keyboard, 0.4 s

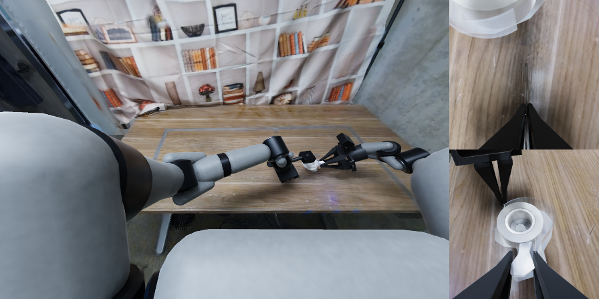R 385 488 399, -82 58 7, 8 0 100, 19. L 260 545 371, 49 87 7, 15 0 -99, 3. Base. Camera 560, 0 71 70, 100 0 0

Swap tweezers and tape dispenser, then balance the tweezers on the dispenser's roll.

R> x19 L> z20
